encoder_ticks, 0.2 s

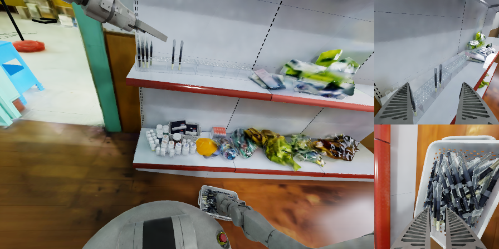R joints -63 -33 -26 -68 133 11 -11, 385 -361 114, 55 -4 -84, -83 5 -55, 35. L joints -26 38 43 -84 -58 58 -29, 727 -4 911, 53 -74 -41, -81 -59 0, 119. Base. Head -14 42. Camera 46 14 1047, 72 -23 -65, -19 -97 14
1334,1674,1747,1269,3559,2176,1925,35,1749,2481,2543,1095,1389,2707,1716,119,0,0,2048,1892,2526

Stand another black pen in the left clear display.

1343,1683,1745,1289,3560,2173,1930,36,1749,2481,2543,1095,1389,2707,1716,119,0,0,2048,1892,2524
